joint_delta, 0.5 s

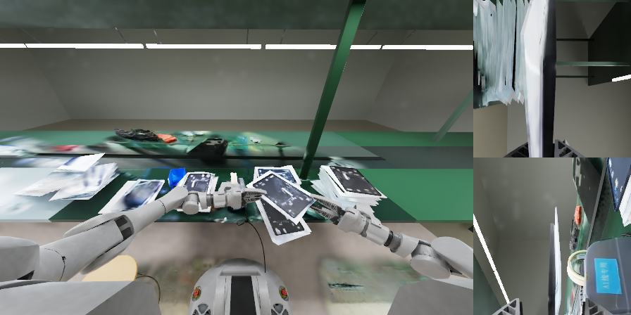R joints -89 -56 7 -68 100 -60 59, 308 -320 199, 66 75 1, 2 0 -100, 42. L joints 37 34 53 -65 -111 54 -34, 351 -109 198, 14 -99 0, 0 0 100, 9. Base. Camera -119 25 672, 87 0 -50, 0 -100 0

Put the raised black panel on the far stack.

R332617606282668663245502 L665539423283416297665491
